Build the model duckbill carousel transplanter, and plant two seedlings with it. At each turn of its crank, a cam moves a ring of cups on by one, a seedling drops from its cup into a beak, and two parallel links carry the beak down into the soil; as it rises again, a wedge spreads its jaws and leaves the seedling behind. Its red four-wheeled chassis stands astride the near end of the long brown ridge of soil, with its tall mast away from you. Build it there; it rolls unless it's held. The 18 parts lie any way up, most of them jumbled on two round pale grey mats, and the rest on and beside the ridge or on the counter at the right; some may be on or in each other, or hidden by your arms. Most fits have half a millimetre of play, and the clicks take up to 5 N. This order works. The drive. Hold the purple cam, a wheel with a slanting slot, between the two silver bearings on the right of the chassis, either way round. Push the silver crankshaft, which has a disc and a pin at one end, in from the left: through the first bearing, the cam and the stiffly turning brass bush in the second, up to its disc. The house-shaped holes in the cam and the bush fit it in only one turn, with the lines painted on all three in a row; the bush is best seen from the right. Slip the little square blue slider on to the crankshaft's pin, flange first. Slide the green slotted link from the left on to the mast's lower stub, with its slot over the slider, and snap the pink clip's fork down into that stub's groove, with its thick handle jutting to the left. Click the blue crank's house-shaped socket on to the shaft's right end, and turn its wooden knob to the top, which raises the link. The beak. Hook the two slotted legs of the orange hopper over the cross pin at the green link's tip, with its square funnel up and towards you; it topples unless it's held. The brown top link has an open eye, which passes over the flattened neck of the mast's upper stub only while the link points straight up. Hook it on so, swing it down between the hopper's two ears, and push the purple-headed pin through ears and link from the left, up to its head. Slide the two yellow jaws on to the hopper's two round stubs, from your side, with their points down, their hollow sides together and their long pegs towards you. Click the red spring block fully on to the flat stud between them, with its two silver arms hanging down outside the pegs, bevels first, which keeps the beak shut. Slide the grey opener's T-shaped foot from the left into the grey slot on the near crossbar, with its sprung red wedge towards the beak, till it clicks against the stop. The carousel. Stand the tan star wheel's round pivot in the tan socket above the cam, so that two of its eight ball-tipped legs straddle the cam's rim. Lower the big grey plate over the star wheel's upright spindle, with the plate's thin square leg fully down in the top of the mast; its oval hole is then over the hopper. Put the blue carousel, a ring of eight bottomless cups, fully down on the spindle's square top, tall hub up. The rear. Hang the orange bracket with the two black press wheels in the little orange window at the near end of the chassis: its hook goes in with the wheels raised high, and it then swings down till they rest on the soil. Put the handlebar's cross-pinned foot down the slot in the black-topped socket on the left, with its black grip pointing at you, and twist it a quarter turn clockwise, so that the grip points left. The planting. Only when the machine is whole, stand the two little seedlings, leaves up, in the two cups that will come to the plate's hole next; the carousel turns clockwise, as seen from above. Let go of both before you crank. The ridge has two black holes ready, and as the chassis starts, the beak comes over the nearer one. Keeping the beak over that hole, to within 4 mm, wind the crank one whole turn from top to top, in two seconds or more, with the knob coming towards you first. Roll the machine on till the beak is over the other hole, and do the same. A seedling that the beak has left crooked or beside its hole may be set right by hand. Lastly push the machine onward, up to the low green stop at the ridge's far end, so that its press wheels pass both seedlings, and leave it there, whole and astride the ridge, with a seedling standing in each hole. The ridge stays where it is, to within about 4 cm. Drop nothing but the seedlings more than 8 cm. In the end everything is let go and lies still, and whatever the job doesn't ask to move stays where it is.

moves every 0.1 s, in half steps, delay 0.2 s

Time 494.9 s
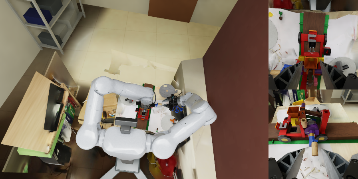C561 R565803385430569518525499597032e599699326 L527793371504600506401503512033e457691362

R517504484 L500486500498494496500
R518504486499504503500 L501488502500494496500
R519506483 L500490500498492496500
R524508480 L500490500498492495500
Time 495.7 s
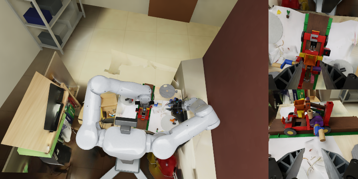C561 R573805378429568521528499596032e603700321 L526789371508600504400508500033e452690363

R518504486501504502500 L501492502498494496500
R518506486 L501492502498492496500
R521506484 L503490501498492496500
R524508480500504500500e515514474 L500490500498492495500
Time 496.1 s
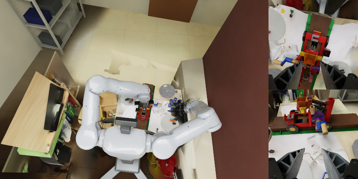C561 R577806374429567523530499595032e604701317 L526788371511599503401511494033e449689363

R523510479e516516471 L500490500498490495500
R520506482501504502500 L501490502498490495500
R521506484501504502500 L503488501499492494500
R523506483 L500490500500492496500
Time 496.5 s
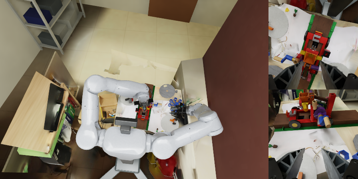C561 R581808370430567524531499595032e607703313 L525786371514599502402514487033e447689363

R519506483 L500492500498494496500
R519508483498502501500e510516478 L502492499498492496500
R520510482499504503500e512520473 L501490502498490496500
R523512483 L500490500498492495500
